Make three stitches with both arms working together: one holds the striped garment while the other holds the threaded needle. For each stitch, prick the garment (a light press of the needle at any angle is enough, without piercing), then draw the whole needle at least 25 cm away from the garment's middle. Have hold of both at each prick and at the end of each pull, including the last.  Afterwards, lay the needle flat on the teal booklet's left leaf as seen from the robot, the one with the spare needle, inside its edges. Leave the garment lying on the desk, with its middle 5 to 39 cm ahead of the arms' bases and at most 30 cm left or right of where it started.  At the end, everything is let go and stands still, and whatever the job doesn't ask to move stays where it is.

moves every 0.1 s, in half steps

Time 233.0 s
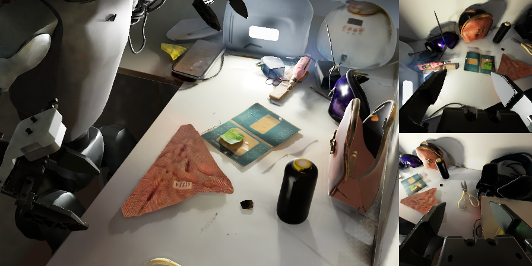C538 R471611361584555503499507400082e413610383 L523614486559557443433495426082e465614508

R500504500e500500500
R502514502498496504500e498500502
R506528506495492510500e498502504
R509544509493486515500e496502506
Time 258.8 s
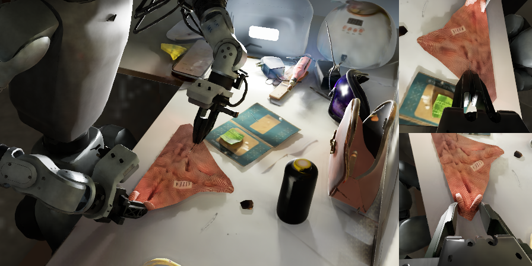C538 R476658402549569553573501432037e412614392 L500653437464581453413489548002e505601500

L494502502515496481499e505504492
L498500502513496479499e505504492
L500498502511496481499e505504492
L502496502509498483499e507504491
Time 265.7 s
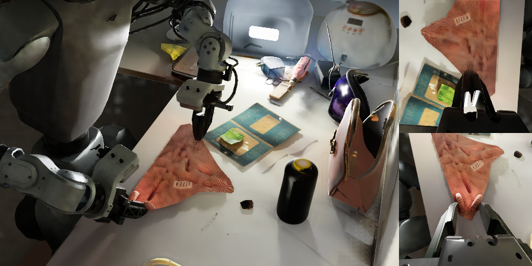C538 R476658402549569553573501432037e412614392 L502653438482591462410500543002e502609498

L490500497
L492500497
L496500498
hold
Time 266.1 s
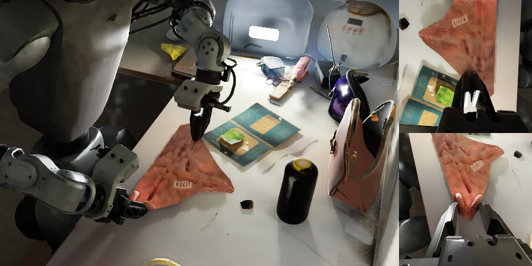C538 R476658402549569553573501432037e412614392 L500653438480590462410499544002e502609498

hold
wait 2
L500502500
L500506500
L500506500
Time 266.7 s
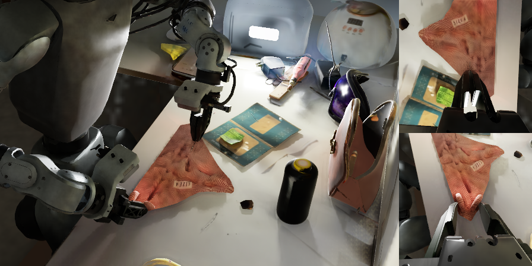C538 R476658402549569553573501432037e412614392 L500653438480590462410499544002e501609498

L500508500
L498508500
L498508500
L500508500
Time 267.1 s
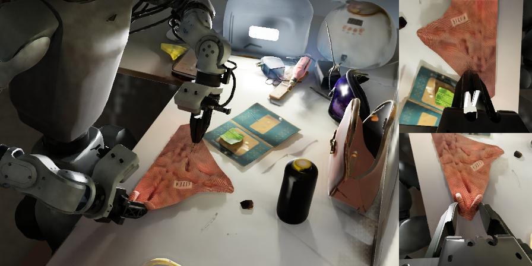C538 R476658402549569553573501432036e412614392 L500654438480590462410499544002e501609498

L500508500
L500508500
L498510500
L500500500
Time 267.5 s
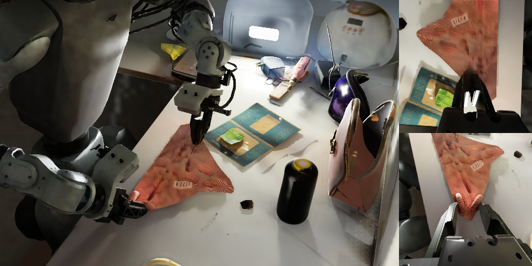C538 R476658402549569553573501432036e412614392 L500654437480590461411500545002e501609498

L500500500500500500499
hold
hold
L528478522505488492499
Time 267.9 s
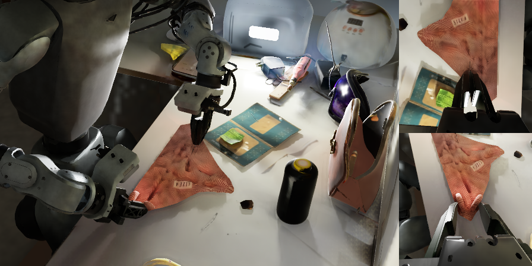C538 R476658402549569553573501432036e412614392 L501654437481590461410500544002e501609498

L557454544509474485499
L576434557511466479499
L580428554510466477499
L580428556510466477499
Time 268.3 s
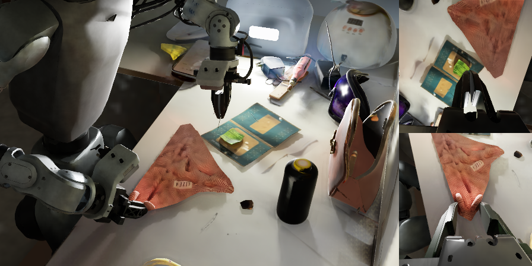C538 R476658402549569553573501432036e412614392 L513646446497594466405508529002e502602502

L582428556510464477499
L582428556510464477499
L584428556510464477499
L585430560510462477499
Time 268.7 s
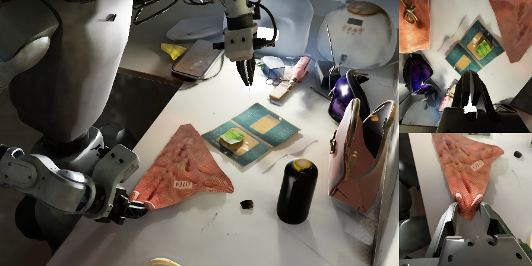C538 R476658402549569553573501432036e412614392 L529632457519595476403521508002e503592505

L585430560510462477499
L585430562510462475499
L585432564512462477499
L553460546509474487499
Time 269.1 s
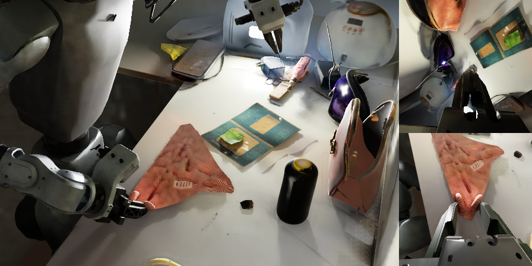C538 R476658402549569553573501432036e412614392 L542621465535593486406534492002e504584505

L526486526506486494499
L505502512502494500499
L506496506
L508494505
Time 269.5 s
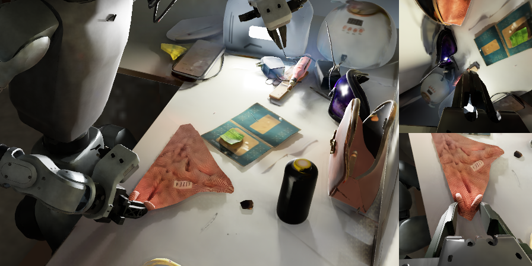C538 R476658402549569553573501432036e412614392 L545620468536593490407535488002e504583505

L508494503
L506494504
L504496502
hold
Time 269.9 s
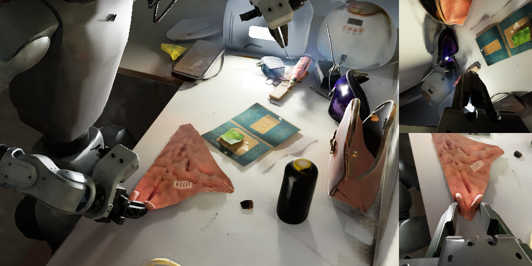C538 R476658402549569553573501432036e412614392 L545620468537592490408536487002e504583505

hold
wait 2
L493514492502506504499e502506498
L474552470503520514499e508524493
L441600438500540526499e511550487
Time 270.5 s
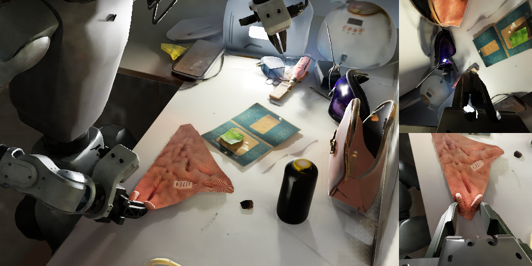C538 R476658402549569553573501432036e412614392 L543625465533594488405532493002e505586504

L401634409495558538499e511574481
L364638389485568543499e502586476
L335622383477568546499e492590474
L326590392471560542499e482584477
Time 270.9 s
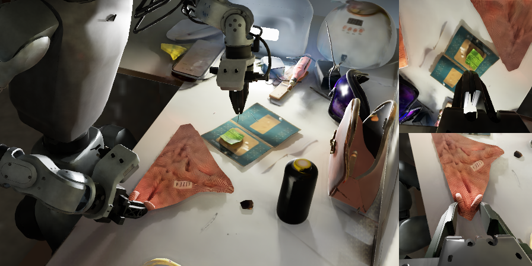C538 R476658402549569553573501432036e412614392 L518648447499596472404507527002e504601500

L343556413471548536499e477568482
L388526442476532524499e481542489
L442508472487518513499e490518495
L471502488494510506499
